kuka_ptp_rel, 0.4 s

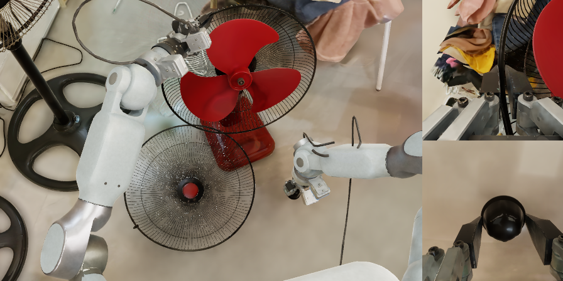R joints 10 53 -97 74 -53 32 -26, 429 -259 64, 0 0 -100, -17 98 0, 46. L joints 1 -67 15 -71 2 4 34, 763 -56 621, 65 -73 -19, -55 -28 -79, 8. Camera 81 118 1433, 40 -10 -91, -25 -97 0

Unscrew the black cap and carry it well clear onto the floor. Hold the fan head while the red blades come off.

R: PTP_REL {A1 -1.74, A2 2.41, A3 -1.70, A4 -3.64, A5 -0.02, A6 -1.52, A7 2.57}
R: GRIP(0.0)
L: GRIP(0.0)
